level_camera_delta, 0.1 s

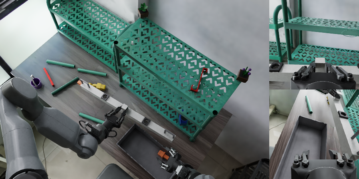R 125 1192 234, -44 71 55, 51 -30 80, 57. L -49 1144 446, 54 34 77, 83 -6 -55, 26. Camera 1320, 0 90 43, 100 0 0

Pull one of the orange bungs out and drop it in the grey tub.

R485484510498502504501 L506501499501501502474
